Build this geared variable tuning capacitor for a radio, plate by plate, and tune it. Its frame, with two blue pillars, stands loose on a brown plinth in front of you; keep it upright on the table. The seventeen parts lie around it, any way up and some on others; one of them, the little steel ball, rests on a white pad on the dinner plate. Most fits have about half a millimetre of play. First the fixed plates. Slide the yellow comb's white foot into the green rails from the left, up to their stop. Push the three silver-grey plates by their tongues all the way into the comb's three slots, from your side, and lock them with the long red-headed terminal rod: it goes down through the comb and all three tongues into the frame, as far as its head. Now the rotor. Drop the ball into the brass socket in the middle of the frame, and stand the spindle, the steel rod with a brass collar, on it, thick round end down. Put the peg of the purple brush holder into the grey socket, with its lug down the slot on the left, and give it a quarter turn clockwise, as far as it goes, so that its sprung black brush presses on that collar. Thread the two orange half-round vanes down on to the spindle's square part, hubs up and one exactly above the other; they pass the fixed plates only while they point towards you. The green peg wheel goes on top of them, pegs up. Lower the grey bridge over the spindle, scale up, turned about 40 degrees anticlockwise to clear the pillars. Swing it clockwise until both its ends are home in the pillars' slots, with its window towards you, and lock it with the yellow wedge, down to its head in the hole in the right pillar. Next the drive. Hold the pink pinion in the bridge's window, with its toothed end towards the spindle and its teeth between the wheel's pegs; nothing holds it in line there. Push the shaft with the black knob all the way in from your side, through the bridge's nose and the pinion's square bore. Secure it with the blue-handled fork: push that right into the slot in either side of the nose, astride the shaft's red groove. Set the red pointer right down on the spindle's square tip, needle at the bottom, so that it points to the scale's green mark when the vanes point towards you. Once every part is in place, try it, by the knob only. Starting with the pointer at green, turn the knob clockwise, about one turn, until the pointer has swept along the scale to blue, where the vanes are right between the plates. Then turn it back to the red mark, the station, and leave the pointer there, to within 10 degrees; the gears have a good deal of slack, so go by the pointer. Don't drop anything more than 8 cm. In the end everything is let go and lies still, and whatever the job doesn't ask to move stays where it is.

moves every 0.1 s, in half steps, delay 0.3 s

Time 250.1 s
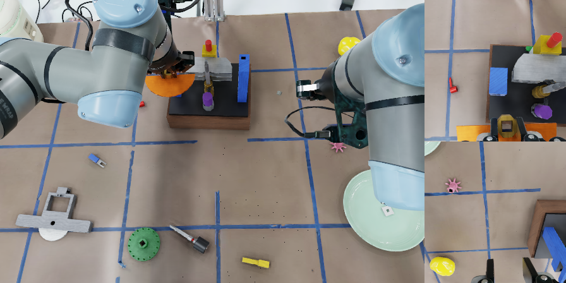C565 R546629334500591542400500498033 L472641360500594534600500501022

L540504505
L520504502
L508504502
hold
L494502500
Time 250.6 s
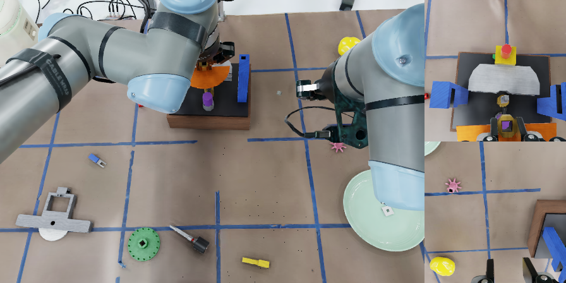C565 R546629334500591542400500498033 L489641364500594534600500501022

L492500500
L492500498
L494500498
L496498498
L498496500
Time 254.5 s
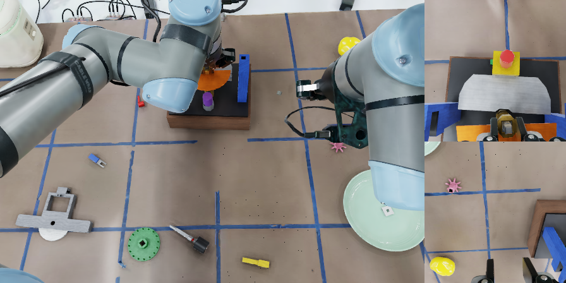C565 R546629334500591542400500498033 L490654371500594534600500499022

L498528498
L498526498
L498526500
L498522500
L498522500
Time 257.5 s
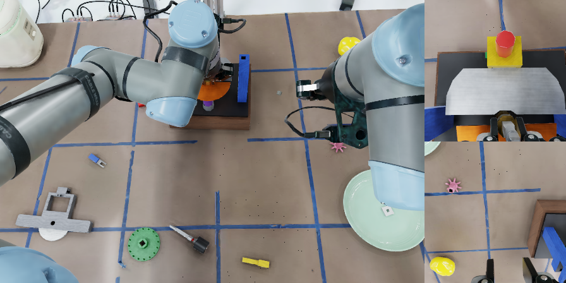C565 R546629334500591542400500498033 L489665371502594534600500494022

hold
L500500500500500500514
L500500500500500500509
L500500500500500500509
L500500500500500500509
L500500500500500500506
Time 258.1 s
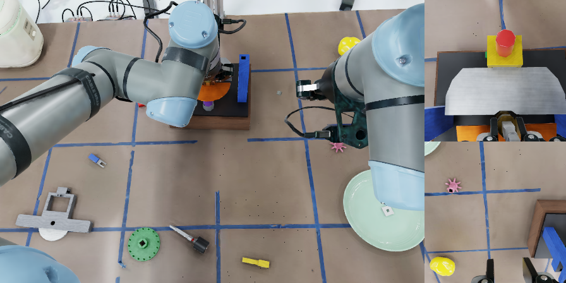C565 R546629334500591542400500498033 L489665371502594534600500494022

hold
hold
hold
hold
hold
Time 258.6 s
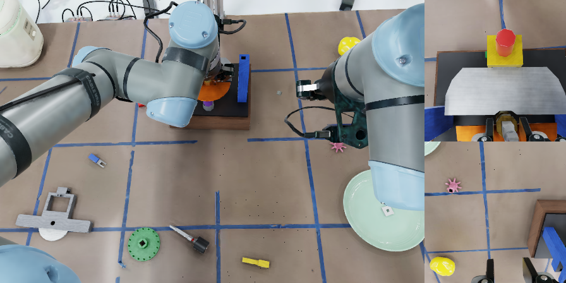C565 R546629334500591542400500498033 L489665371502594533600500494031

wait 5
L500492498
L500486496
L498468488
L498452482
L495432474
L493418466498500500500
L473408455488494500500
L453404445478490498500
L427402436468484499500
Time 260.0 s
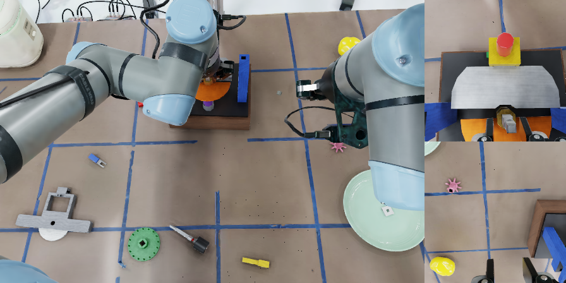C565 R546629334500591542400500498033 L489660369502594534600500494031

L404402428458480497500
L409416432460480497500
L417428440464482497500
L443450457476486499500
L463468475484492498500
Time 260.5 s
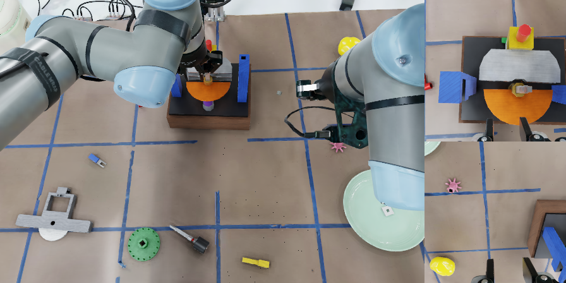C565 R546629334500591542400500498033 L481646360501598522600499500031

L482482486492496500500
L490490494
L496494498
L498496500
hold
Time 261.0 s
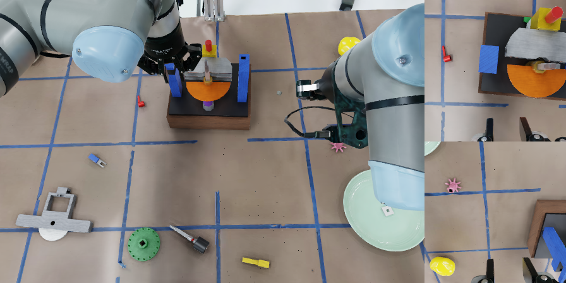C565 R546629334500591542400500498033 L473639354500600509600499506031

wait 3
L490502502
L456508507
L404518510500498502500
L342532511
L278546505496498502500
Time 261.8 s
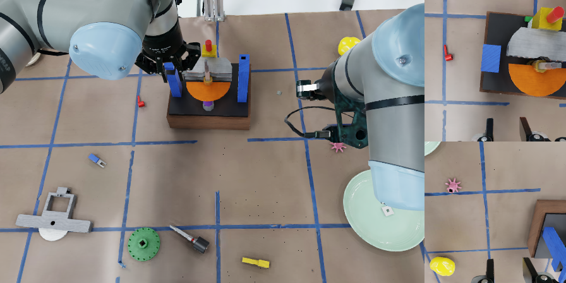C565 R546629334500591542400500498033 L472638354500600509600499506031

L220558490494498504500
L270548487
L239556463494498502500
L213566436494498502500
L267556441
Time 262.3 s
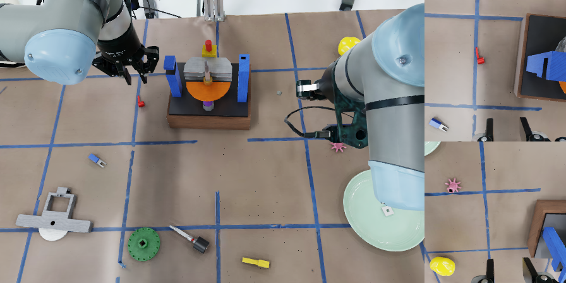C565 R546629334500591542400500498033 L446643356499600508600500507031

L238566407
L310550424
L278562389496498500500
L257574349494498500500
L301564370
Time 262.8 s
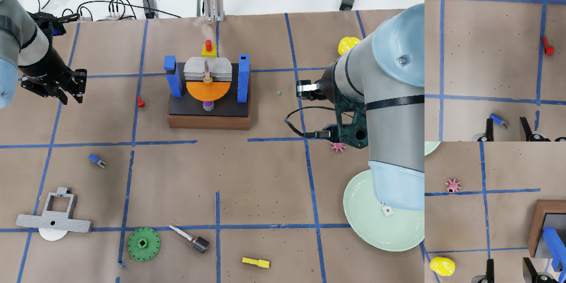C565 R546629334500591542400500498033 L407651348498600505600502508031

L292574334
L355556373
L347566337496498498500
L348576309
L381564340
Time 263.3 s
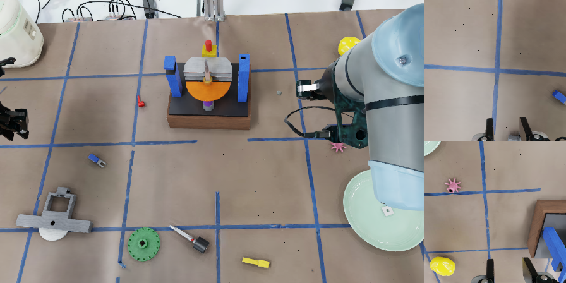C565 R546629334500591542400500498033 L375661329497600503600502509031

L388570318496498496500
L406574310
L420578298496498496500
L438578301
L458572323498498496500
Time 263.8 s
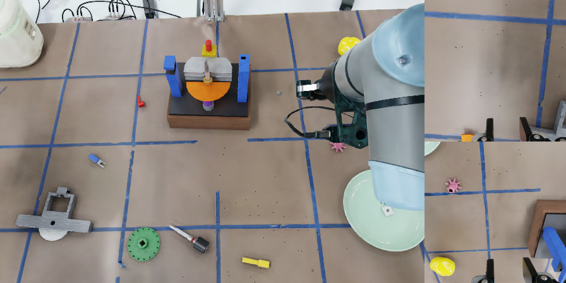C565 R546629334500591542400500498033 L353670305498600501600502510031

L475560354
L488544394
L497530432
L501518462
L502510480
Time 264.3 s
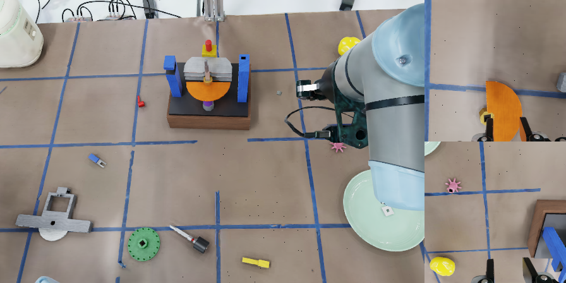C565 R546629334500591542400500498033 L344681277500600500599500511031

L502506490
L502504496
L502504498
L502504500
L502502500
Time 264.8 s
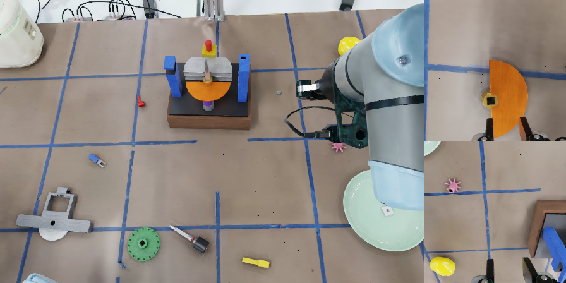C565 R546629334500591542400500498033 L343683271500600500599500511031

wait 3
R484490496494504500500
R468480493488506502500
R436458485478514502500
R408442480468520505500
R385426474460524505500
R369418471454528505500
R363412467452530503500
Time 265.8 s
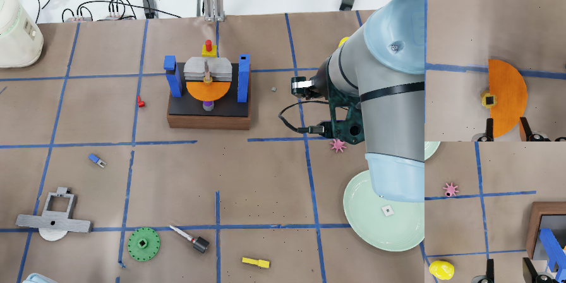C565 R543627333500593538400499501033 L343684270500600500599500511031

R359410465450530503500
R357410463450530503500
R357410463450530505500
R375422469456526503500
R395432472464522503500
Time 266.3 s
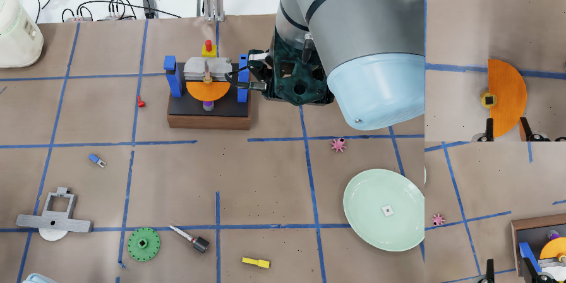C565 R524614329501599515401499516033 L343684270501600500599500511031

R428454480474516503500
R456472487484510500500
R476486493492506500500
R488494496
R492498498
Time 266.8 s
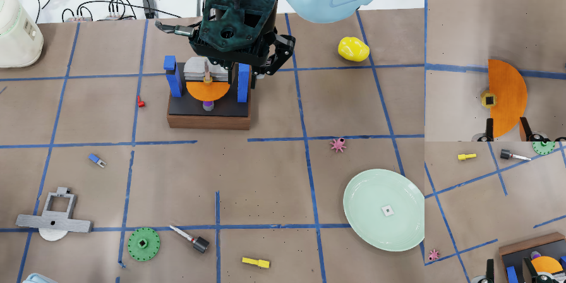C565 R507603325500600494404502528033 L343684271500600500599500511031

R496498500
hold
hold
hold
hold
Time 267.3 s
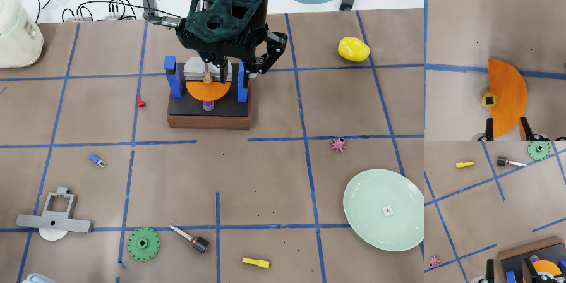C565 R504602324500600491405502530033 L343684271500600500599500511031

R502506498496500500500
R502520490486504502500
R506540480472510503500
R507560468454516505500
R509576454438526507500
R509584444420534510500
R509582436406544510500
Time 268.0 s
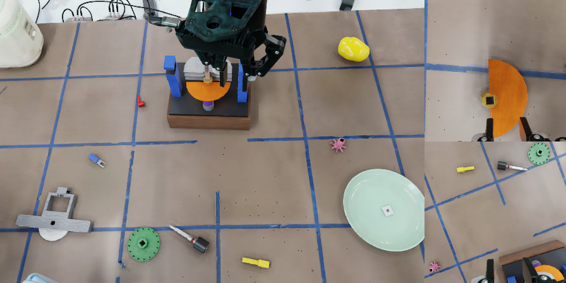C565 R504604323499599486405503531033 L343684271500600500599500511031

R505572436396552510500
R499554442388560510500
R493534456382568510500
R490514478380572509500
R486498502382576506500
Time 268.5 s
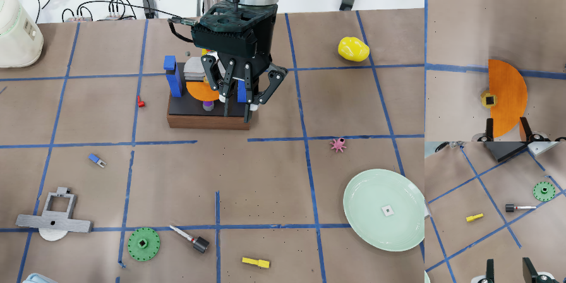C565 R505616314488584448412515544033 L343684271500600500599500511031

R485486528386576504500
R487480550394572500500
R489480566402568500500
R494484574416560498500
R498488572430548497500
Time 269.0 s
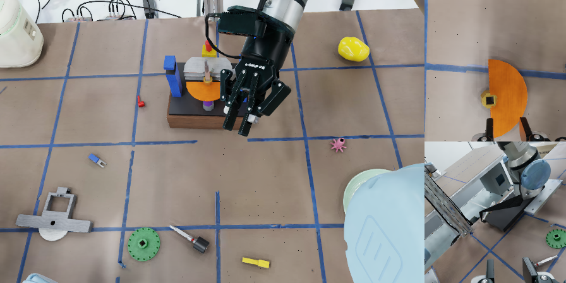C565 R504619311459540418430544556033 L343684271500600500599500511031

R501494558448536497500
R503496540466522499500
R503498524482514498500
R502500514490506498500
R502500508
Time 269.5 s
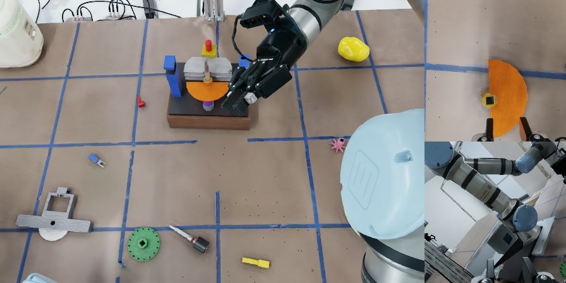C565 R502617320436506423446567551033 L343684271500600500599500511031

R502500504
hold
hold
hold
hold
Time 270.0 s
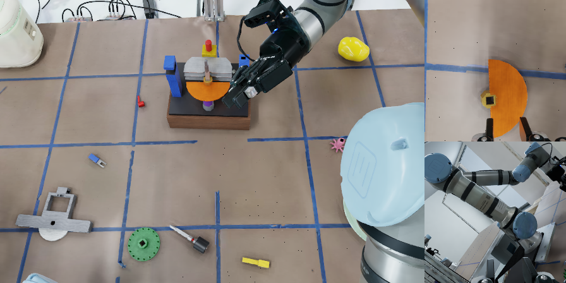C565 R502616323433502426449571548033 L343684271500600500599500511031

hold
L500512504500500498540
L500522508500500498540
L500532514500500498540
L500528512500500500540
L500530512500500500540
L500530512500500500527
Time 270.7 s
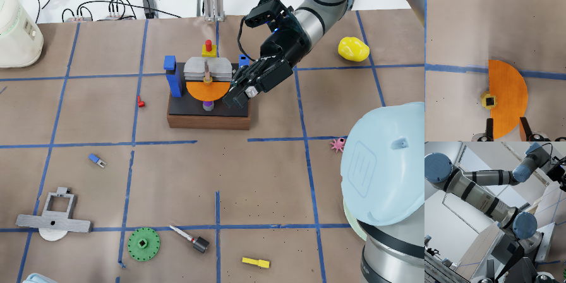C565 R503616323433502426449571548033 L343685271501600500599499511036

L500532512500500500513
L500532512500500500513
L500530512500500500506
L500528510
L500526508
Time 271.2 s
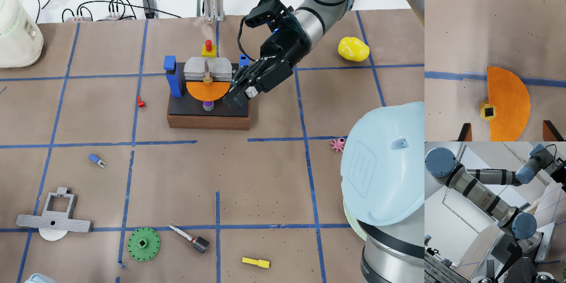C565 R503617323433502426449571548033 L343689273501600500599499511080

L500524506
L500522504
L500520502
L500518502
L500516500
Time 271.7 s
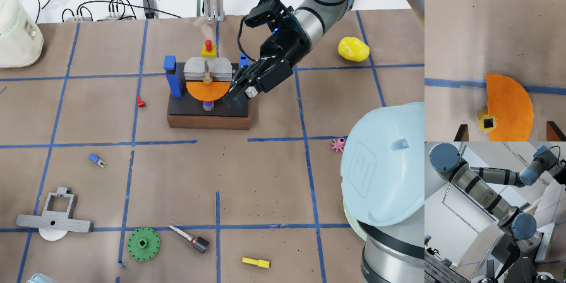C565 R503616323433502426449571548033 L343693274501600500599499511083

L500514500
L500514500
L500512500
L500510500
L500510500
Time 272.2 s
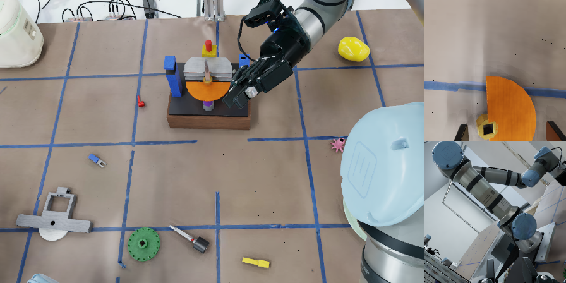C565 R503616323433502426449571548033 L343696274501600500599499511083

L500510500
L500510500
L500508500
L500508500
L500508500
